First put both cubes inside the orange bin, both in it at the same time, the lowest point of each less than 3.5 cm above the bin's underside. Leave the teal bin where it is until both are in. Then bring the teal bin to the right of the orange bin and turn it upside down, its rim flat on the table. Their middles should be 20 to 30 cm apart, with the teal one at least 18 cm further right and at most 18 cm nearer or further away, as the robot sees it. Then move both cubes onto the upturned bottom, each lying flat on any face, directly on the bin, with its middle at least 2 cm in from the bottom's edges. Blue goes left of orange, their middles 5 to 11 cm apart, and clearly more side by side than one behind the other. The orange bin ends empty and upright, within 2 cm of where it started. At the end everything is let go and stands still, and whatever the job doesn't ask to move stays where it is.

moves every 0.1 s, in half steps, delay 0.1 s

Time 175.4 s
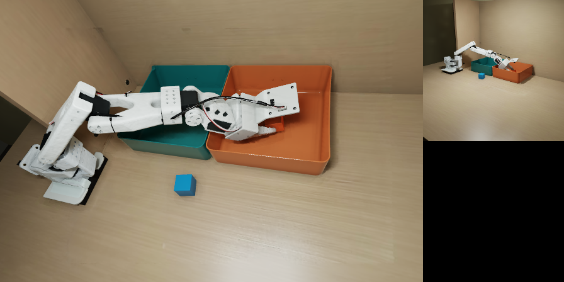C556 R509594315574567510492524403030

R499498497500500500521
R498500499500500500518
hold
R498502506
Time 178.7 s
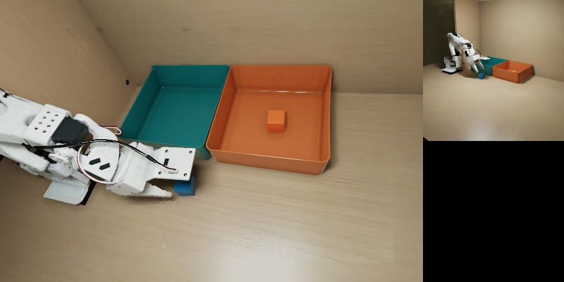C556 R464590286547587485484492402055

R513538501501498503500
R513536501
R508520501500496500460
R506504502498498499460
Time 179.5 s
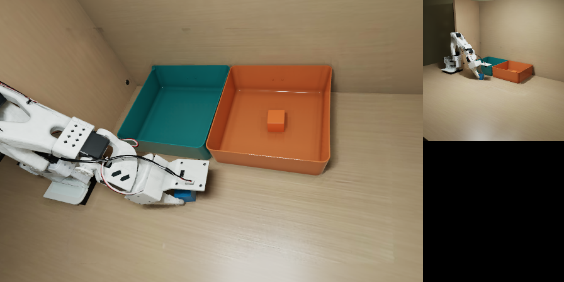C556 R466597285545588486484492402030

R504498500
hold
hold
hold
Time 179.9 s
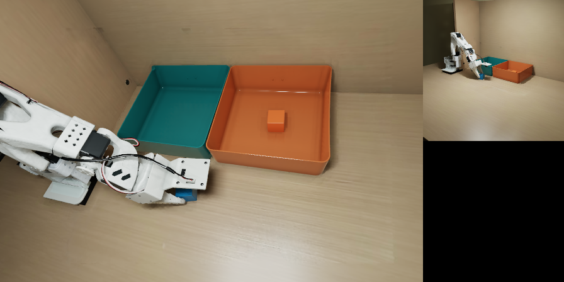C556 R467597285546588486485492401030

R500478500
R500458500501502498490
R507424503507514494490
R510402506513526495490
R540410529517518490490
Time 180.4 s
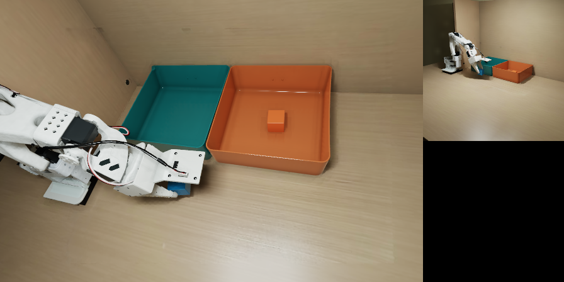C556 R467587286544589487479496402026

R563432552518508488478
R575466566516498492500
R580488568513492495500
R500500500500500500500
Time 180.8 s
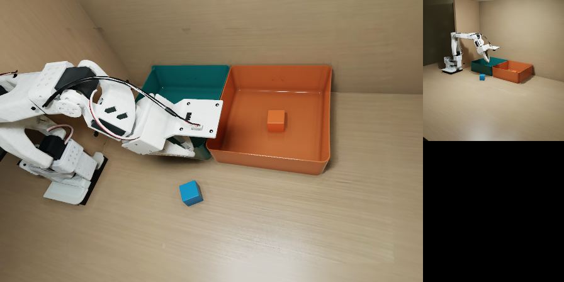C556 R480574297551586495476509403000

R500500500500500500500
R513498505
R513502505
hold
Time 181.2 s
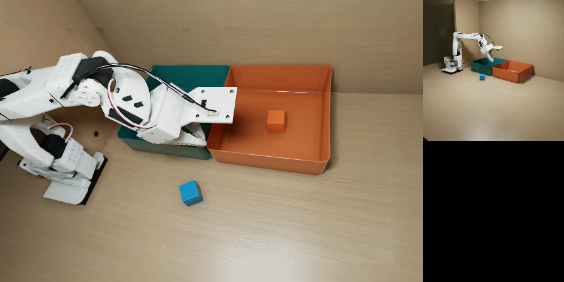C556 R482574299552585497478510403000

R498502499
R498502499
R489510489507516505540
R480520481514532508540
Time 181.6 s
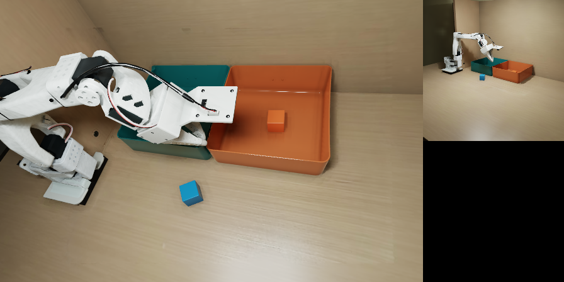C556 R483574299552585497476511403004

R461538464524558514540
R447546450532582517525
R441550443532592517515
R444548447528592516507
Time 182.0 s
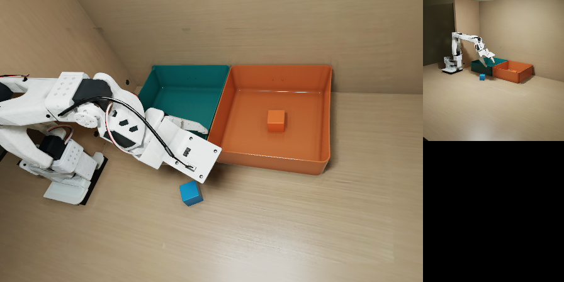C556 R474582293539592493436522427050

R457536458520570510500
R469526470512548507500
R485512483506524502500
R495504491502510501500
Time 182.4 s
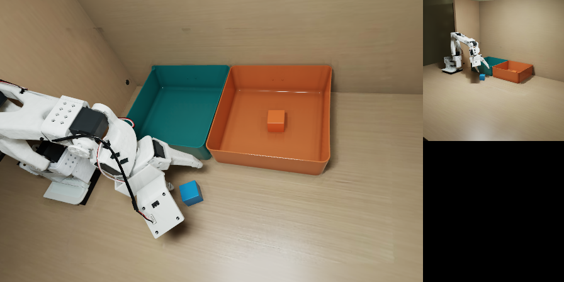C556 R467589287528596491410523464055

R498500495
R498502495
R498502495
R498500495
R498500495
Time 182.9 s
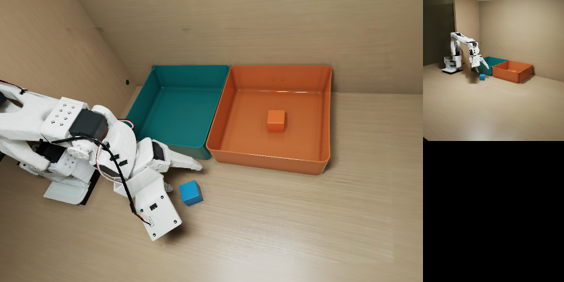C556 R467589286528596491409523466055

R497502497
hold
hold
hold
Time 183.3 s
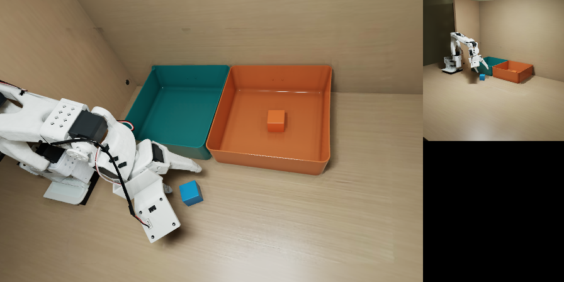C556 R466589286527596491409523466055

R503510499499498497500
R504518495
R502528496
R500536496
R498532495
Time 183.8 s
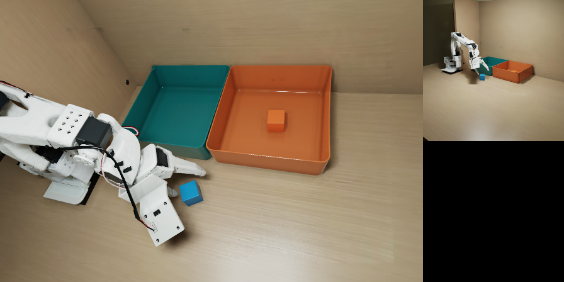C556 R468592285531595490409526467055

R499528497
R498516499499500502460
R497506501499500502460
R497502501499498502460
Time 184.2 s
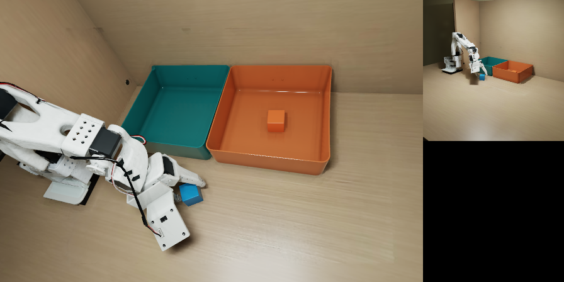C556 R468597284530595490409525467038

R498502499499498502469
R500502500500500500470
R499500502500498500470
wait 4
R500482500
R500462500
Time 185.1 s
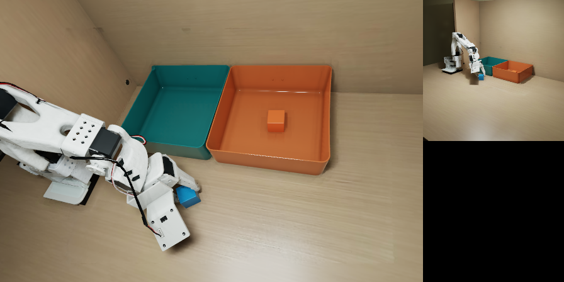C556 R467597284529595490409525467031

R510426506493480495490
R520398510486462488490
R545406534482442482490
R562424554479426483490
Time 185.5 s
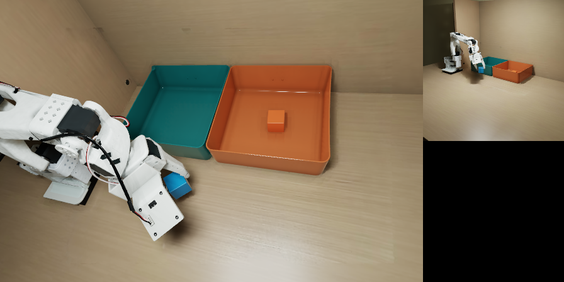C556 R468583285532594490416523450031

R575454574481426483490
R577478580485436485490
R577496582488442486490
R576498579489450485490
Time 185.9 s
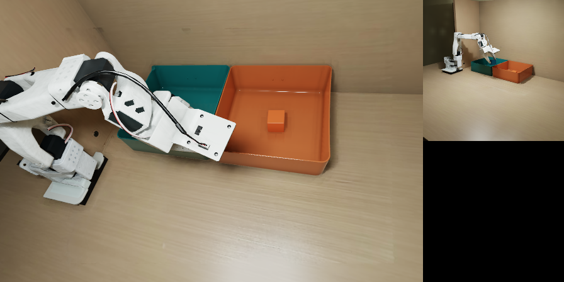C556 R483575299546589497453521415031

R560526564492462492490
R548548552494472498490
R531562535497484503490
R520564525498490504490
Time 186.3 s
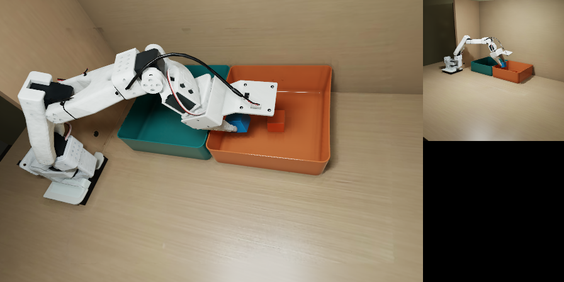C556 R494583310547588503474517405031

R514550514
R510536513
R508520512501496498490
R505514513
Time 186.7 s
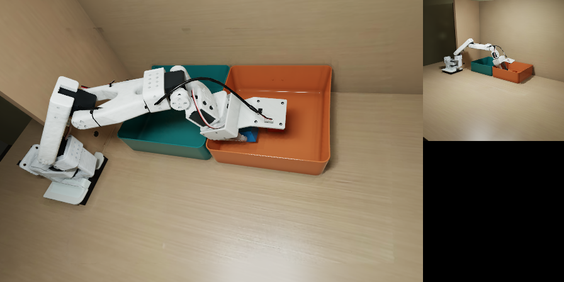C556 R496593311544590503475515404031

R505504513
R504498512
R500498504501498498520
R501496498499500497520
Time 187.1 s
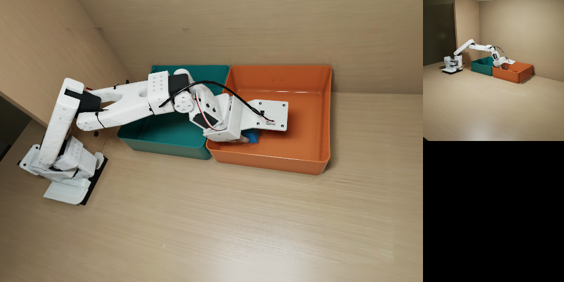C556 R497595311544590503476515404032

R500498500501500498517
R503494503
R502494505
R502496505
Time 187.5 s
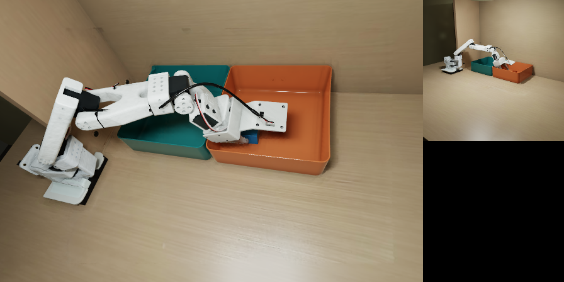C556 R496595311544590503476515404049

R502496505
R503494503
R501496503
R502496501
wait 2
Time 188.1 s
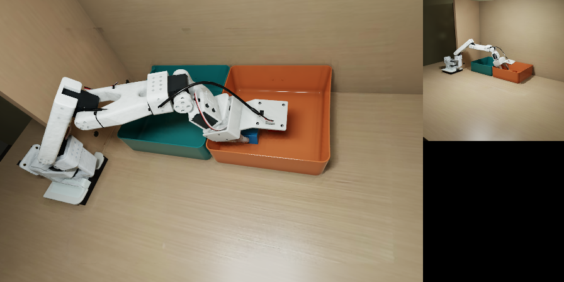C556 R497595311545589503476516404049

hold
R496482498
R493462497501502498500
R488428493502504494500
R484410491502504494500
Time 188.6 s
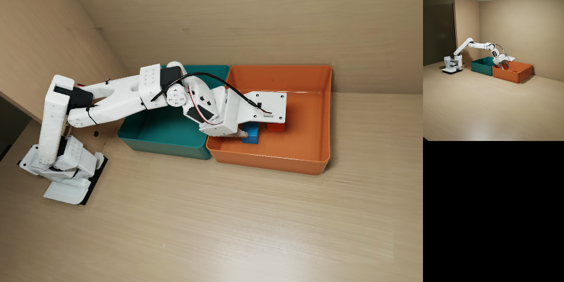C556 R496589311547588504477517404049

R472414490519536497500
R461428490537570500500
R451460488548590509500
R448490489553598513500
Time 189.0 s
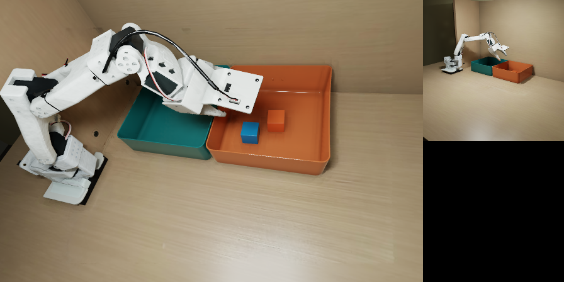C556 R490572311550586504447534422049

R447500491551600517500
R448500494550602516500
R448502496546602519500
R448506496543602522500
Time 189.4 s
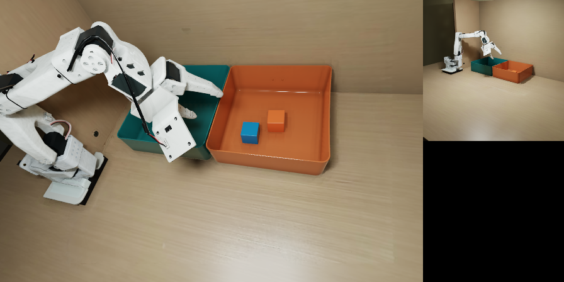C556 R479572308543590503410543497049

R449508498538604522500
R446510499533604525500
R444514499528604527500
R447516497523606529500
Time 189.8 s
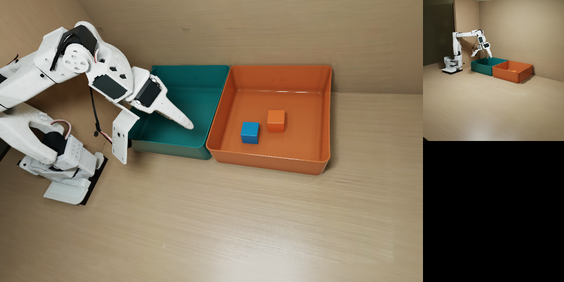C556 R469573307529596501435519573049

R448520500516608528496
R447522497509608530500
R455518499505588526500
R465514501501566520500
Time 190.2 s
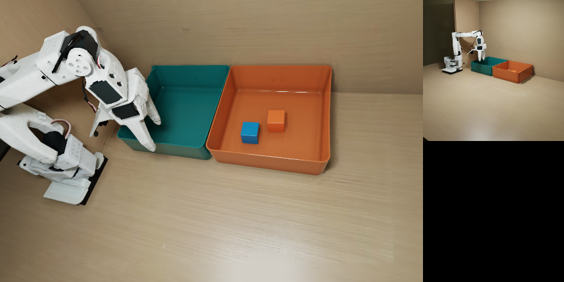C556 R459577306510600498506502600046

R480506501500534511500
R491502501500508506500
R495500502
R497500503
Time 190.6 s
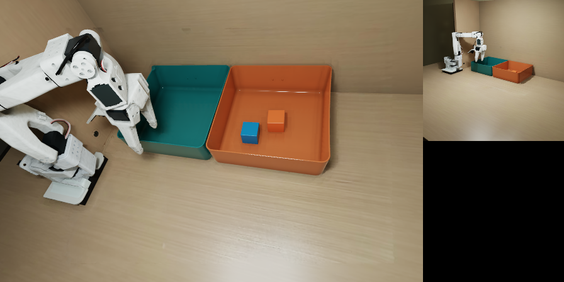C556 R456579306503600497527502596046

R497500501
R496500500
hold
hold
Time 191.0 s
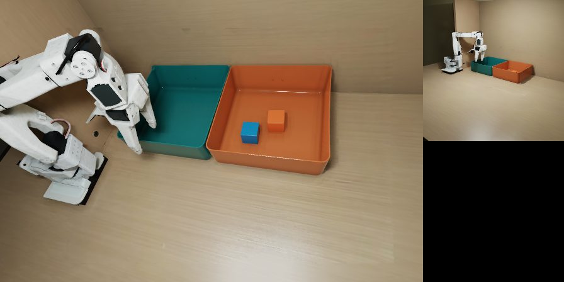C556 R455579306502600496527503596046

hold
hold
R500518500
R499536497
R499548493500498500489
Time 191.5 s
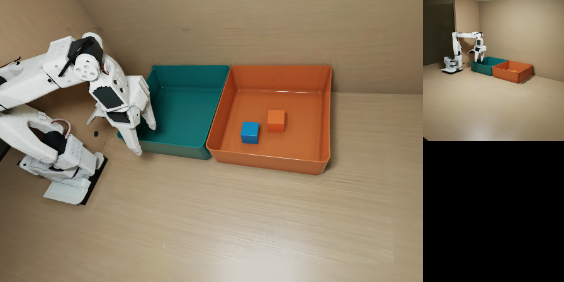C556 R455581306501600496527503596046

R496550488501498498489
R496544483500498500483
R496536483499498502488
R499520487500500500467
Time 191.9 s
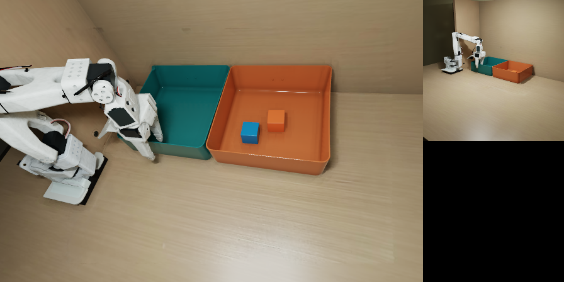C556 R455589305502600496524503597030

R499508493500500500473
R502502494501502498485
hold
R504500500
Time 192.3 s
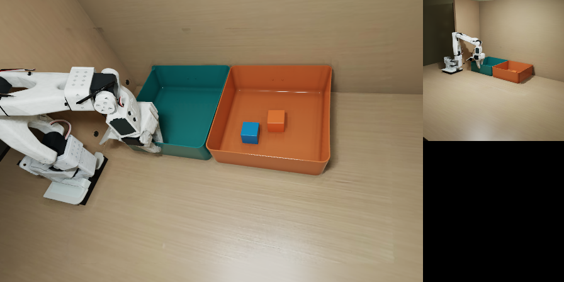C556 R454591303501600496526504596003

R504500500
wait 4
R498490495500498500498
R494478489
R487460484501492498498
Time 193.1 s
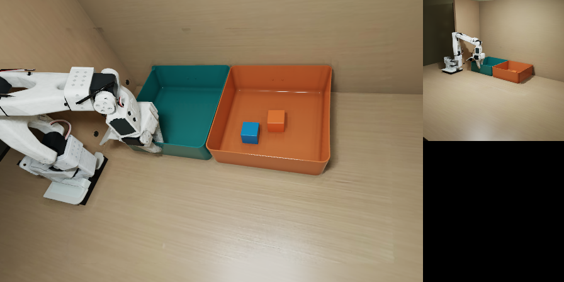C556 R454591303502600496525503597003

R485446479500490496498
R499424471499482476498
R512406466495476455499
R519396458490480446499
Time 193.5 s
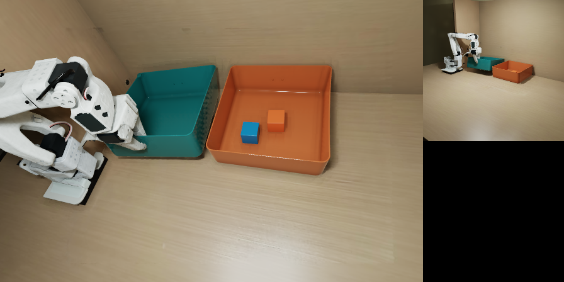C556 R453580299511599497512502599002

R522392453483486447499
R522398446479492452499
R524400441474496453499
R526404437467498454499
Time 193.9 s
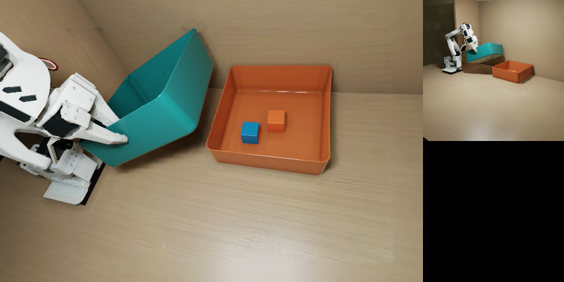C556 R458559289546588488502512599002

R526410433462498461499
R525420430454496464499
R525426430445494464499
R519444439442490474499
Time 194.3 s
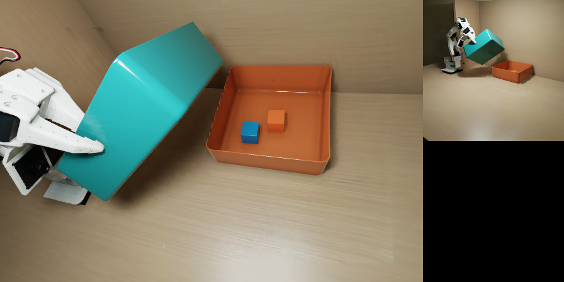C556 R465543275568566469503540592002

R514458445439492479499
R509478456441492486499
R506482464437492485499
R507492473437492485499
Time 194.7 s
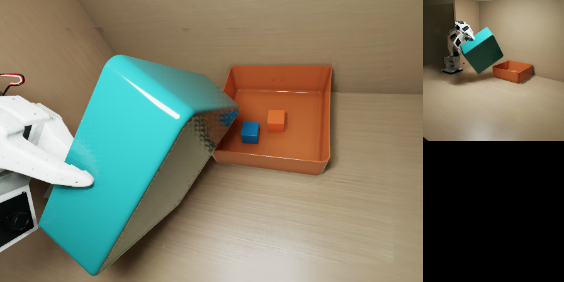C556 R470537264579539453502575566002

R505498476440496488499
R508502482444498488499
R510504482448500485499
R511506485453502483499
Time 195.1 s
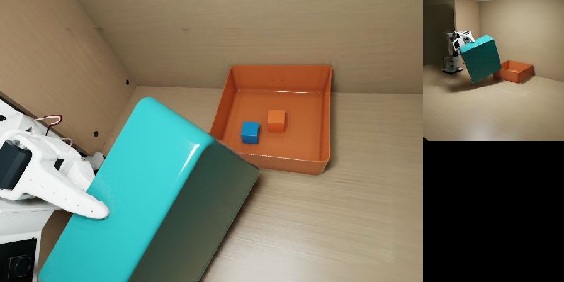C556 R473539260584511447507595530002

R515514485459502483499
R519516486466502484499
R521516487466502482499
R524516488468502478499
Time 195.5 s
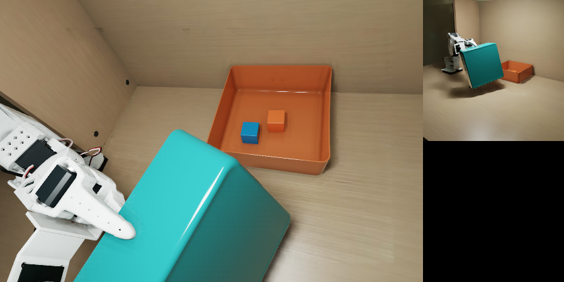C556 R477543257584486448518598502002

R530520491469500474499
R537518489473498471499
R540510488473496465499
R534504492481496468499
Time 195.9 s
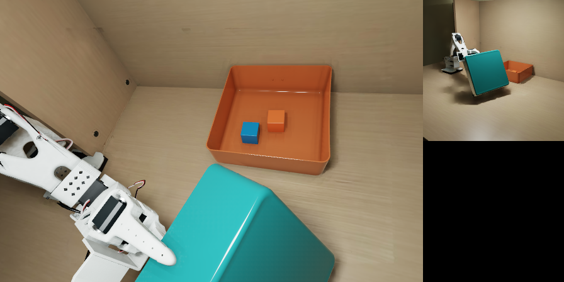C556 R483550253579464451533593484002

R527502498487494475499
R514492502492496484499
R505484504493498491499
R502480505494498493499
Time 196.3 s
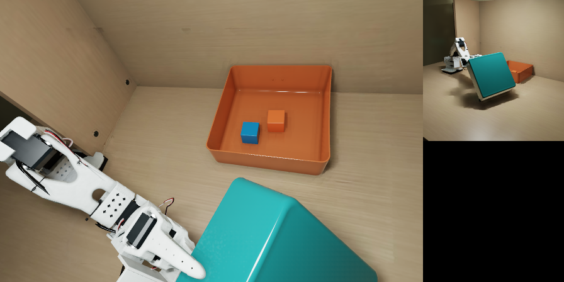C556 R487553252576452455542588478002

R502480505497498492499
R502480505497498492499
R502480505497498492499
R502486505498498495499
R499490502
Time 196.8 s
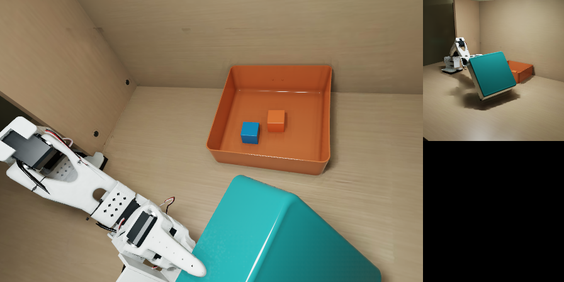C556 R487552252575451456544587478002

R500490500
R500494500
R500494500
hold
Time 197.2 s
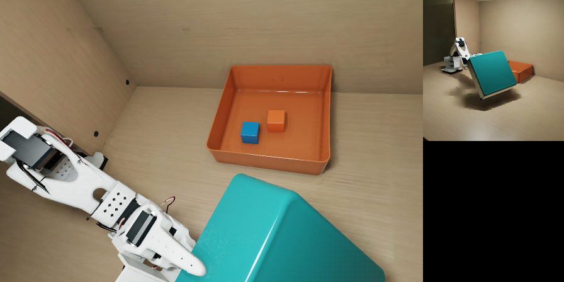C556 R487551252575450456545587477002

hold
R495510502
R493522506
R488536508
R489556506503500508499
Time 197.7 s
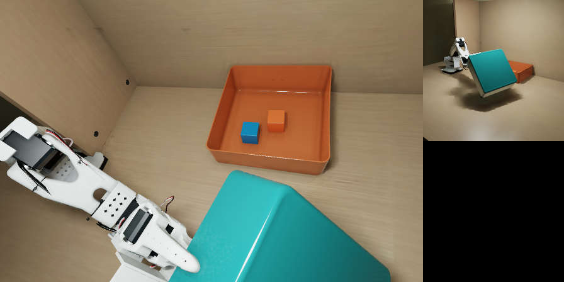C556 R486551253573446458548584475002

R485558509508500516514
R480554511512500522508
R483560510520500534533
R486564507525500543526
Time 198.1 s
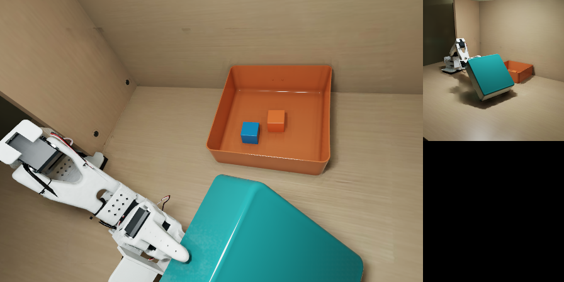C556 R482557255575451456544587478014

R489568506528500546540
R489570506528500546533
R489576506529500549540
R488584508531500552536
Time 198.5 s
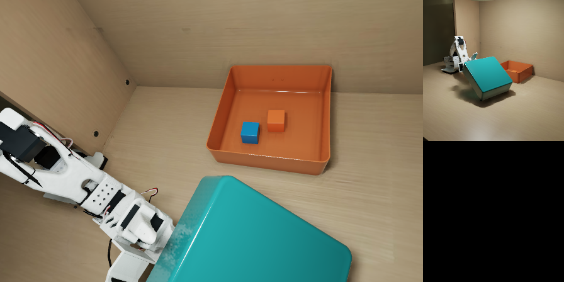C556 R481566256584478450521597491063

R485588509532500554540
R483596510535500558532
R482592512534500555519
R481588514531500552507
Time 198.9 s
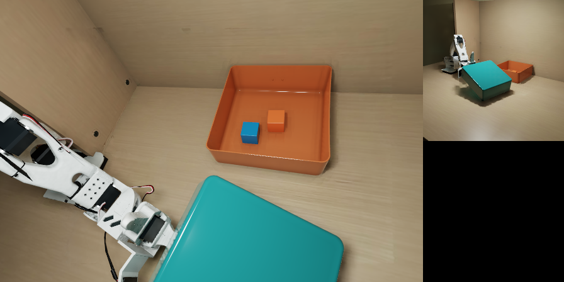C556 R479580257585515449488599510111

R473572517529500549500
R467564521529500549500
R459544526521500537500
R450534531516500530500
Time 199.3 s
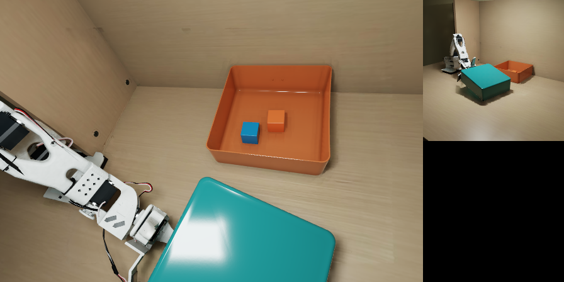C556 R476590259576546454462589526115

R457528532487480536500
R466524529462462545500
R474526526446450551500
R479526524437442552500
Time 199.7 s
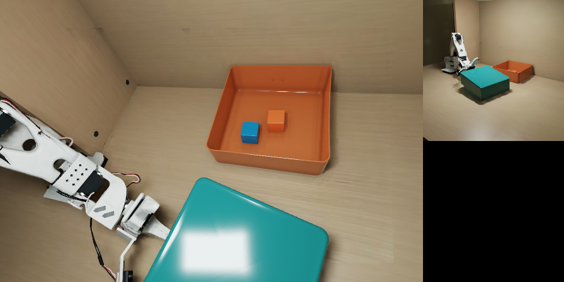C556 R470592264572554457440580500115

R480530522435440553500
R481530520433440552500
R481532520435440553500
R481532520435440553500
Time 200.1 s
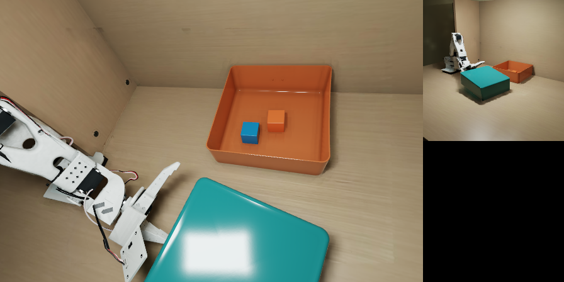C556 R469594267572556459433540437115

R474530522444448546494
R467528523455456542494
R461524525479476530484
R458518528501492518488
